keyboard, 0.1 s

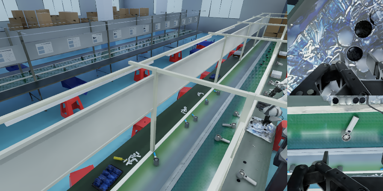R 1542 1057 1830, -36 89 27, -64 -2 -77, 88. L 1542 1411 1707, -3 100 1, -99 -3 -10, 42. Camera 1449, 0 49 87, 100 0 0

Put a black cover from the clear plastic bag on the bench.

L> f1 x1
